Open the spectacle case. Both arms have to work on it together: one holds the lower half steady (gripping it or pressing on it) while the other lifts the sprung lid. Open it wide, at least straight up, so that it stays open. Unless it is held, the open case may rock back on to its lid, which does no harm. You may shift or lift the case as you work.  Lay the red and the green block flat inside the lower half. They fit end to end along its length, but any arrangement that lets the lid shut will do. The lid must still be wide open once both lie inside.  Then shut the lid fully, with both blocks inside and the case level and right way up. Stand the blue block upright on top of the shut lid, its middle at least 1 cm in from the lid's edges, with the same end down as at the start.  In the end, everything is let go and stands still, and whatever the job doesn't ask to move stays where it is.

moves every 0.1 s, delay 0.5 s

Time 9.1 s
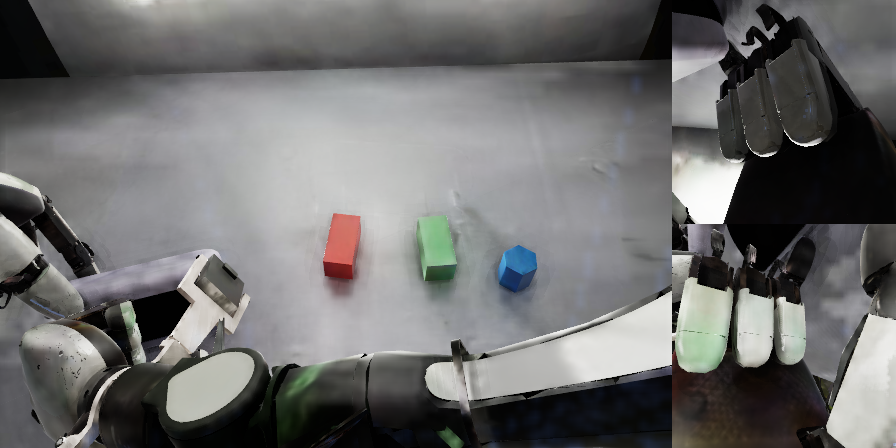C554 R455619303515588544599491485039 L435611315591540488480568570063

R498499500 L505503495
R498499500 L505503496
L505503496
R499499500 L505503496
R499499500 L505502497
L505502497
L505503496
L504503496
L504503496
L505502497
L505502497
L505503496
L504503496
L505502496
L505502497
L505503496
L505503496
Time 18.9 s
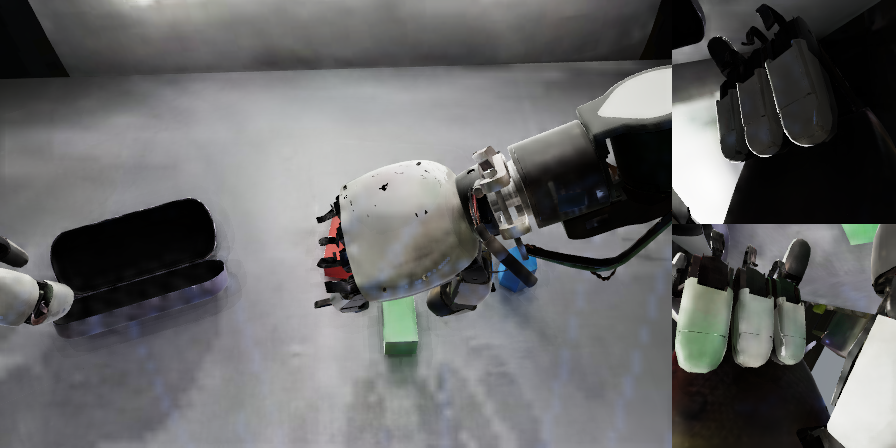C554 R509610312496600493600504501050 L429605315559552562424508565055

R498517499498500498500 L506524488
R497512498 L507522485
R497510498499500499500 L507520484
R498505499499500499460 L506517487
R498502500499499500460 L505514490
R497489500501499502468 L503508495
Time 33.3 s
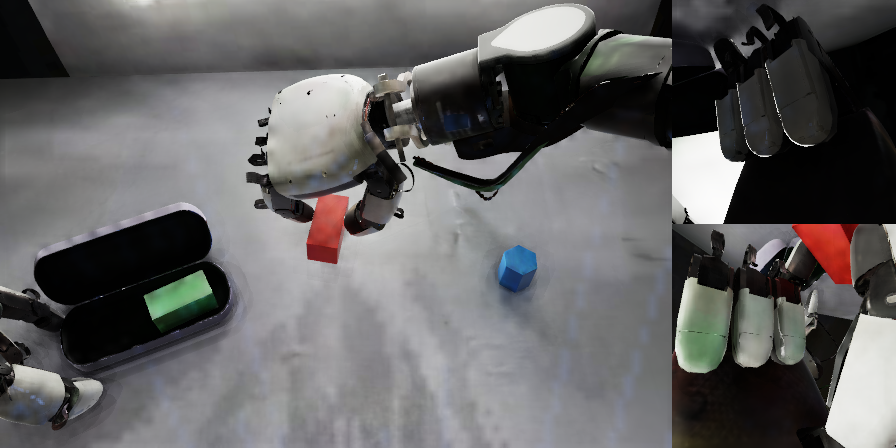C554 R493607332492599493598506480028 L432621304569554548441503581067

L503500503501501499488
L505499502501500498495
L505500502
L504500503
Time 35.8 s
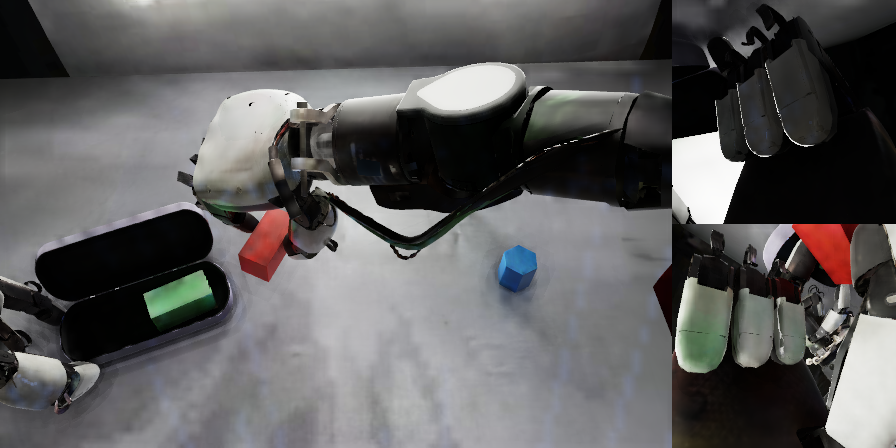C554 R479605326487599494589509455028 L431621307568553550441501581055

R468500480498511499490 L504499503
R464499478497515499490 L504499503
R471499482498511499490 L504500502
R469501482499511498490 L504500502
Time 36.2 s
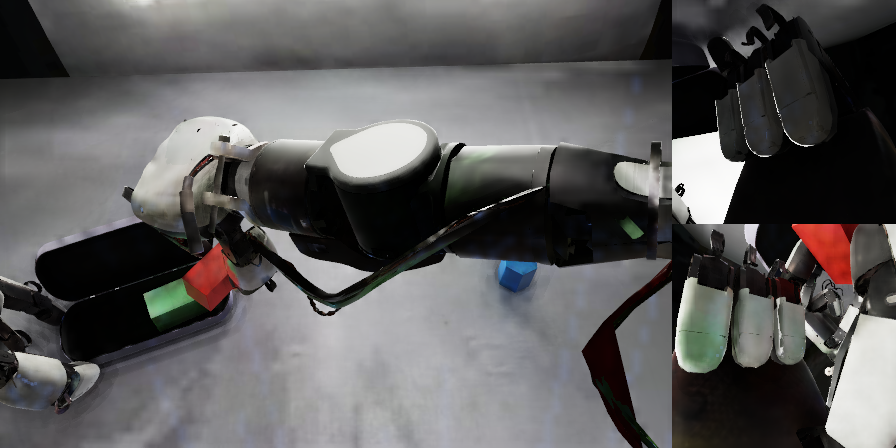C554 R469605320484598491579507439028 L431621307568553550441501581055

R469504485499515497490 L505500502
R470507491499519496490 L505500502
R468508490499518496490 L505500502
R471511492500515496490 L504500502
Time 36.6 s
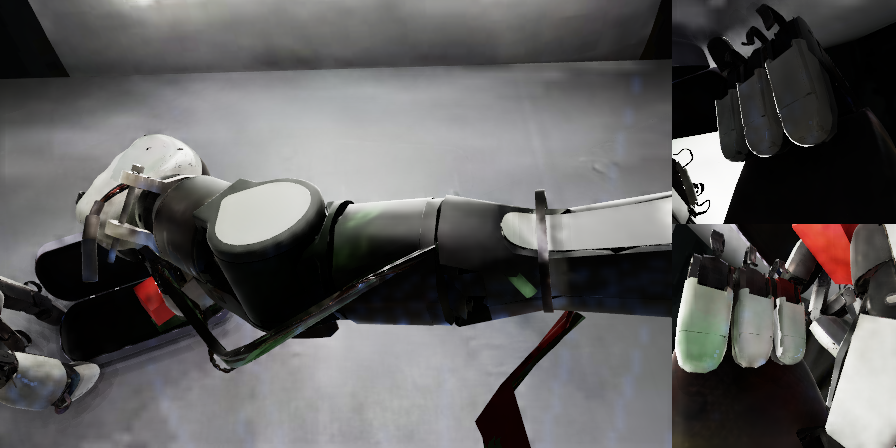C554 R459605315485599493566505425028 L431621307568553550441501581055

R476514494501512497490 L504500502
R483517495500506498490 L505499502
R489520497 L505500502
R495519498 L504500502
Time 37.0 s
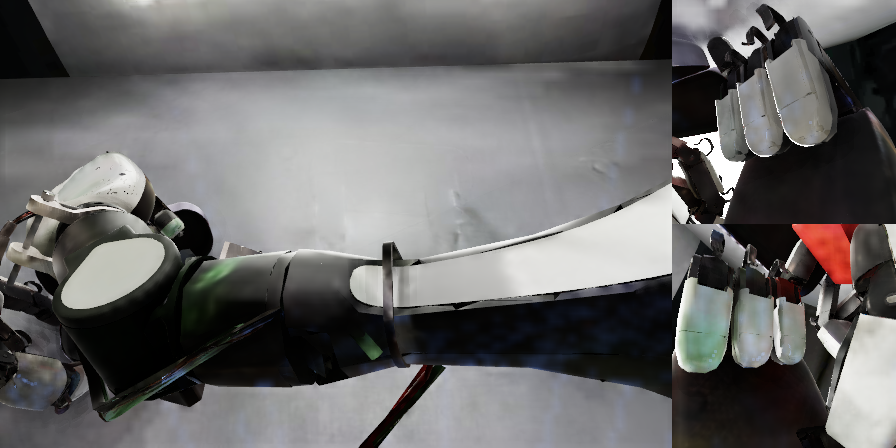C554 R450607313487599495548501412028 L431621307568553550441501581055

R498515500 L504499503
R499508500500500500519 L505500502
R499504500500500500519 L505500502
R499501499500499500515 L504500502
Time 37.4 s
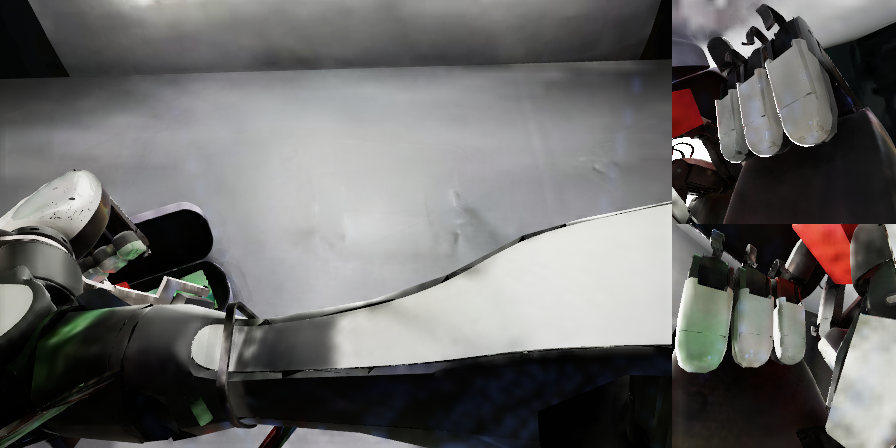C554 R442611312489599496535501406028 L431621307568553550441501581055

R499501498500499500509 L504499502
R499502498500500500507 L505500502
R499502499500500500505 L504500502
R500502499500500499505 L504499503
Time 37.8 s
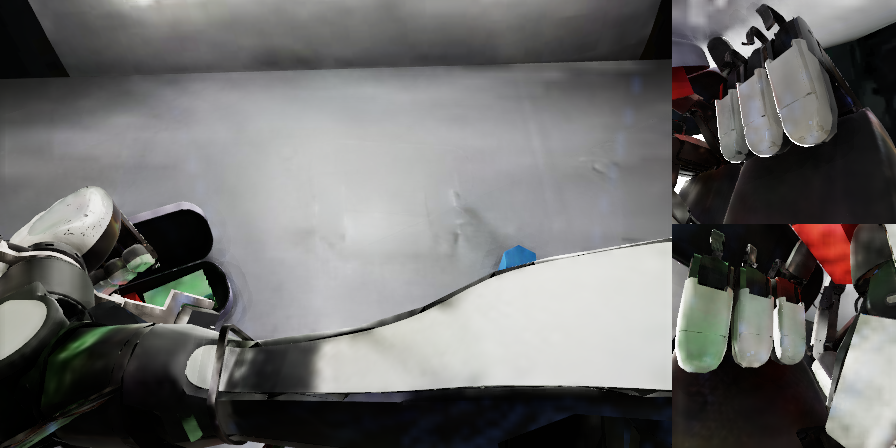C554 R442616313490599496534500406030 L431621307568553550441501581055

L504499502
R501491496500497503500 L505500502
R502481493499495506500 L504500503
R502468498500494512481 L504499503
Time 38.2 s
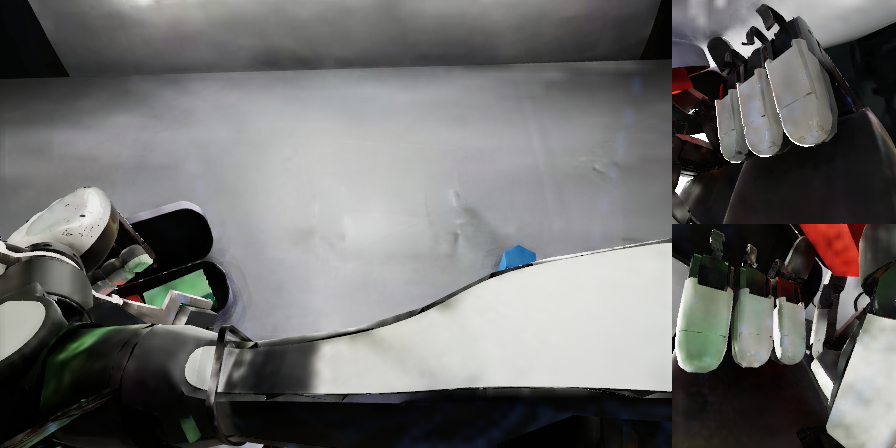C554 R442616312489599496535500406036 L431621307568553550441501581055

R503461507501495517481 L505500502
R501463523502498518486 L505500502
R499467535503502518495 L505500502
R495481541503506514500 L505500502
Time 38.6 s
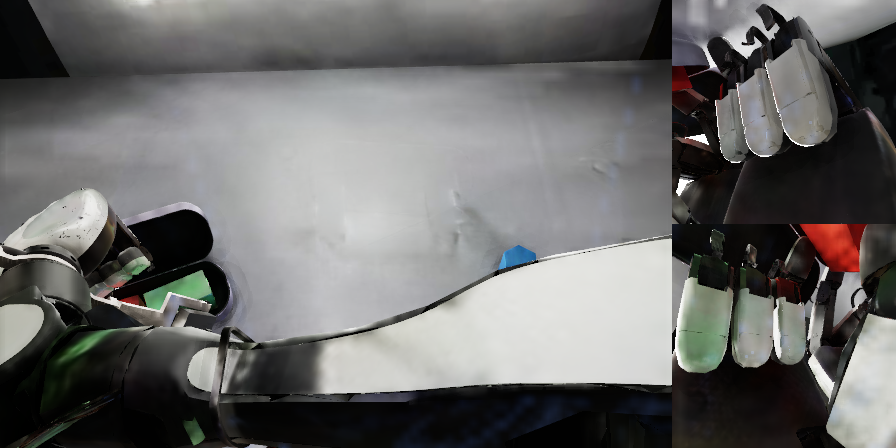C554 R442614311487599495536500407037 L431621307568553550441501581055

R492492541503508510500 L504499502
R488500538502509508500 L505499502
R489502521501505504500 L504500502
R488505516500504503500 L504499503
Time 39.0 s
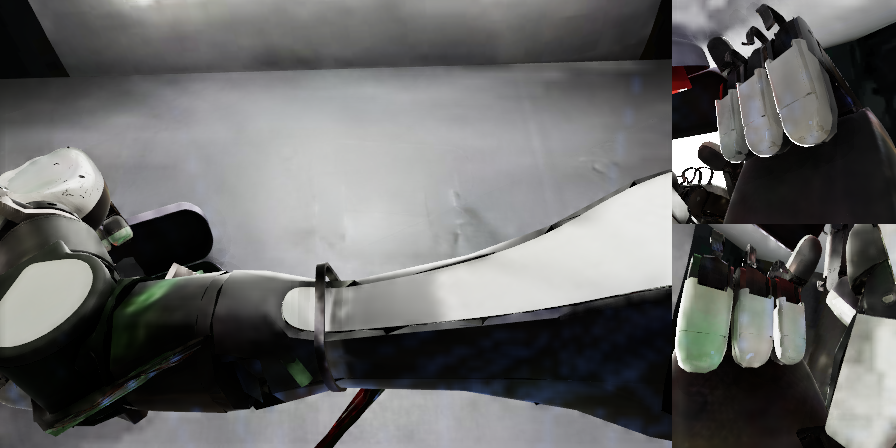C554 R439600313464593494540509409023 L431621307568553550441501581055

R486507517500505505500 L504499503
R487507519501506504500 L504500502
R491508515501505502500 L504500502
R493511508 L504499502
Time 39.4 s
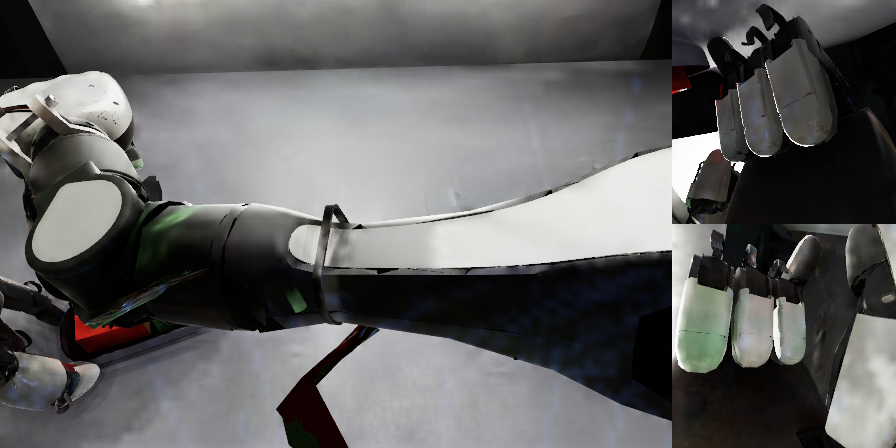C554 R436595329450587502527518406023 L431621307568553550441501581055

R494514502 L505500502
R496515500 L505500502
R497514500 L504499503
R498511501 L504499502
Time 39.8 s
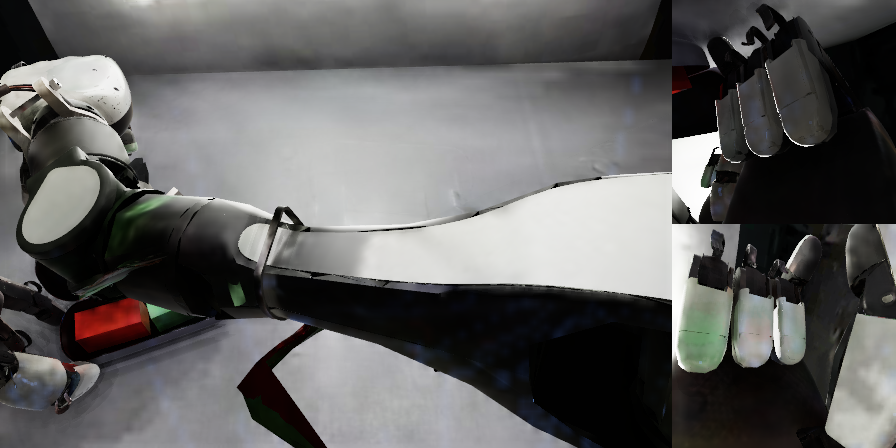C554 R432596337445583507519520404023 L431621307568553550441501581055

R498510500 L504500502
R498511500 L504500503
R498511500500500500500 L504499503
R498508498 L505500502
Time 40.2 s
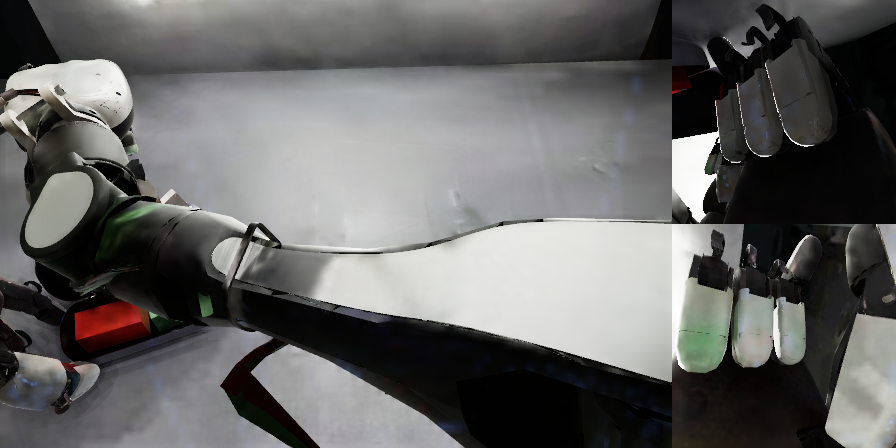C554 R431599339444582507518521404023 L431621307568553550441501581055

R499506497 L505500502
R499504497 L504499502
R500503498 L505500502
R500504498 L505500502
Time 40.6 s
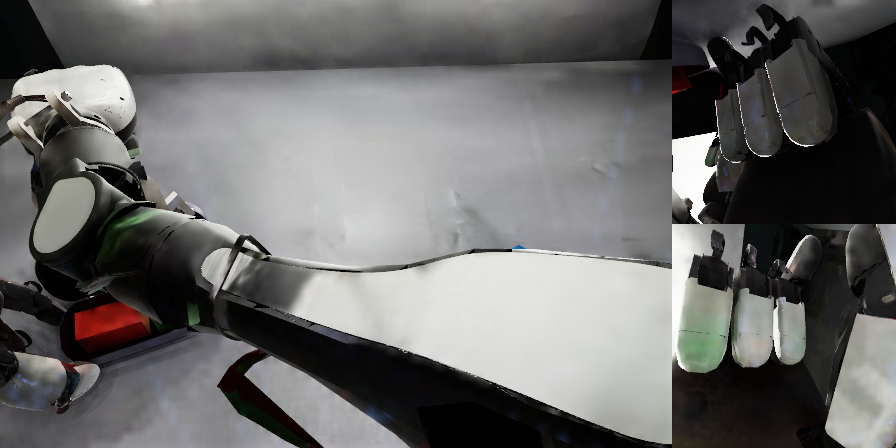C554 R430601341444582508517521404023 L431621307568553550441501581055

R500503499 L504499503
R501503499 L504499503
R500503498 L504499503
R500503498 L504500502
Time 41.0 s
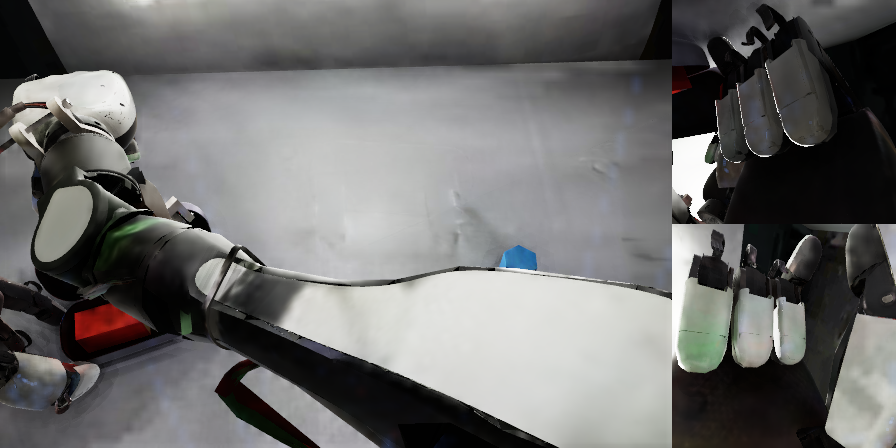C554 R430602340444582508517521404023 L431621307568553550441501581055

R500503498 L504500502
R501503499 L504500501
R501503499 L505500501
R500503498 L505500502
R500503498 L504500502
R500503498 L504500501
R500503498 L504500501
R500503498 L504500501
R500503499 L504500501
R501503499 L504500501
R500502499 L503500501
L503500501
L503500501
L503501501
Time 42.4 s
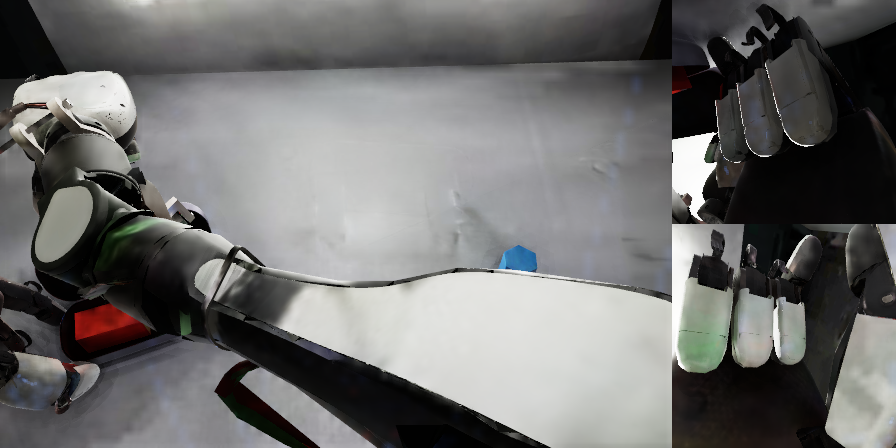C554 R430603340444582508517521404023 L431621307568553550441501581055

R502503493 L503500501
R505506485 L503500500
R507503480 L503501500
R510499480 L503501500
R512500475 L503501500
R512501471 L503501500
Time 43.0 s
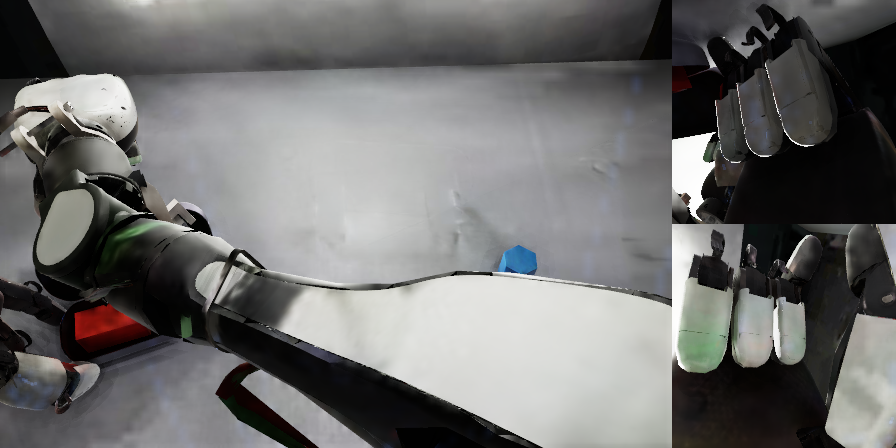C554 R430603340444582508517521404023 L431621307568553550441501581055

R512506467 L503500500
R513511466 L503501500
R513518467 L503501500
R512524469498499498500 L503500500
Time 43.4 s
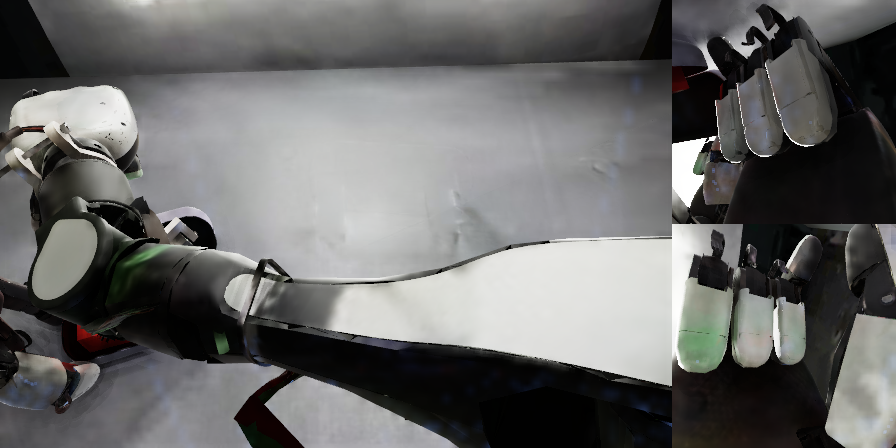C554 R432601334444582510517523404023 L431621307568553550441501580055

R511526475498499498500 L503500500
R509525481 L503501500
R506518488 L502500501
R504513493 L503500501
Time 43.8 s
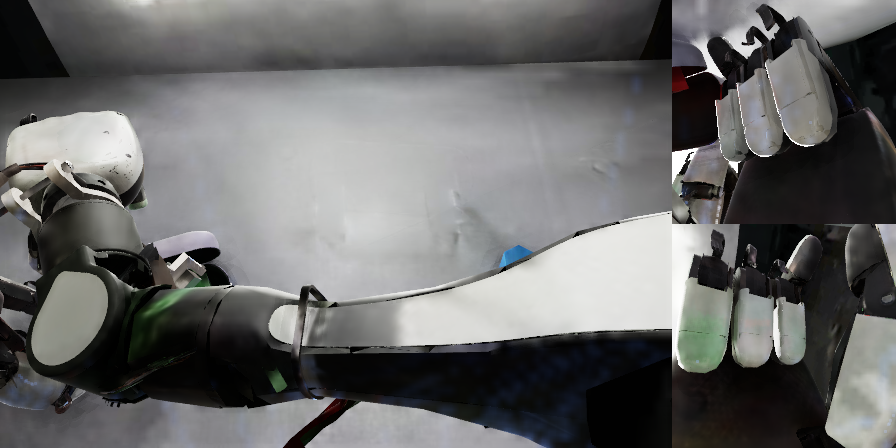C554 R436600325443581511516524404022 L431621307568553550441501580055

R503507497 L503501500
R502503499 L503501500
R509491504500494497500 L503500500499501499529
R516480508500487495500 L503500500499501500529
